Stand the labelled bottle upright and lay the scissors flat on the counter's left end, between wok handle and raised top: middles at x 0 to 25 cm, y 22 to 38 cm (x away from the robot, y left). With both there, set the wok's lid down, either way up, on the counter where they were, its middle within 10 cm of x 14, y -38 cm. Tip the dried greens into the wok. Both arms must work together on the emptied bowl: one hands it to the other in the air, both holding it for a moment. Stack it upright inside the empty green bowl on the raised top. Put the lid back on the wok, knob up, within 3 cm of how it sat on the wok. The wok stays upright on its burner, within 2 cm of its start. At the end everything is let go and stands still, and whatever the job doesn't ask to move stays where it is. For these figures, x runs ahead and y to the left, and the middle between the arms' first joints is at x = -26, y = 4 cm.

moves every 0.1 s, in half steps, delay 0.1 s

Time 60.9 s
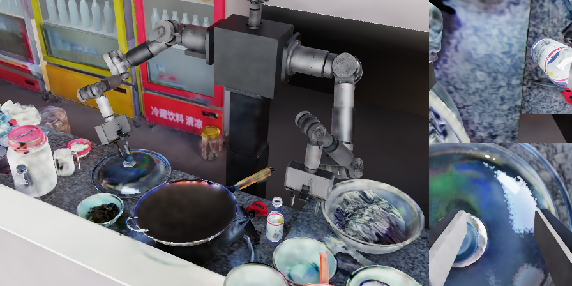C534 R401811686532587463446485417040e388762789 L577779568497600499411498546080e623760601

R441560343471466561500e505534404
R444544332472460567500e504528393
R458520350477462560500e503518403
R479504400487474539500e501508434
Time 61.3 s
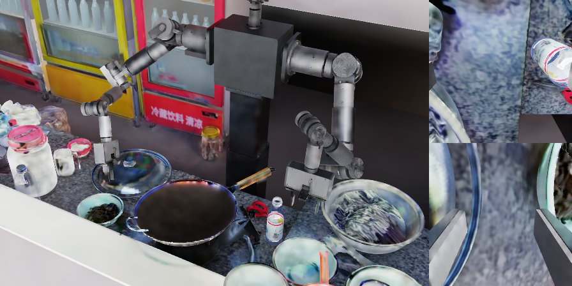C534 R388822656504587451482452414040e389768774 L577779568497600499411498546080e623760601

R496496454494490514500e500502470
R501496488
hold
hold
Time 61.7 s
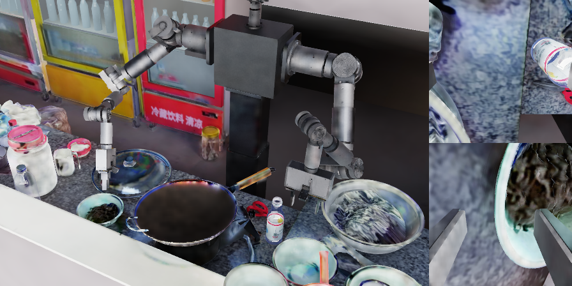C534 R387822646498585447495447415040e390769766 L577779568497600499411498546080e623760601

hold
R496510493
R494518485
R496514488
R499512489
R498516488
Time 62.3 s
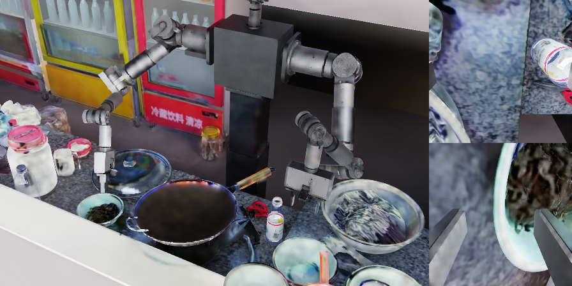C534 R386825645497585447494447415040e390769765 L577779568497600499411498546080e623760601

R499516489
R500516491
R500516491
R500514491
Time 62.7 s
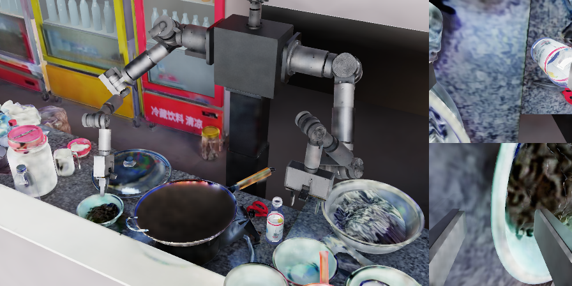C534 R385828643497585447494447415040e391770763 L577779568497600499411498546080e623760601

R501510493
R501510493
R501510493
R501510493
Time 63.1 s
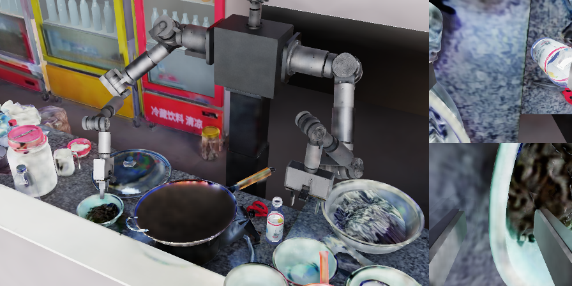C534 R385831641497585447494447415040e392771761 L577779568497600499411498546080e623760601

R502510495
R502508495
R501504497
R499502498500500500460
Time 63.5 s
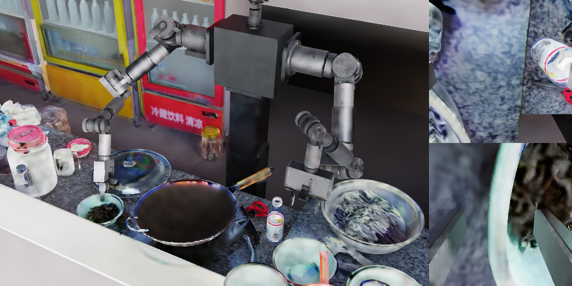C534 R385832640498585447494447415040e392771760 L577779568497600499411498546080e623760601

R500500500500500500460
R500500500500500500480
R499500498498500501492
R500500500500500500492
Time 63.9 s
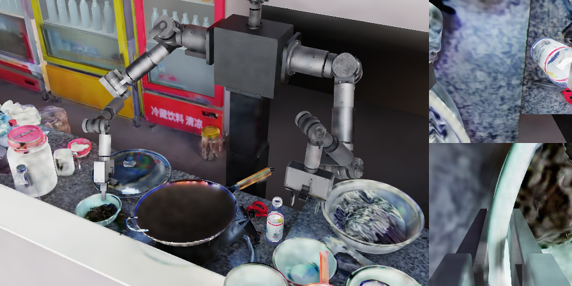C534 R385832640497585447495447416008e393771760 L577779568497600499411498546080e623760601

R501500502500500500492
R500492500
R500488500
R499480498
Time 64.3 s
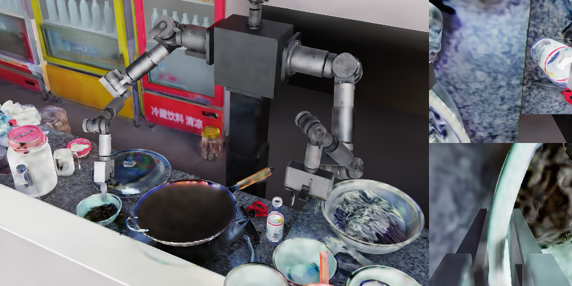C534 R386832640497585447495447415008e392771760 L577779568497600499411498546080e623760601

R501476497
R499484498
R499494498
hold
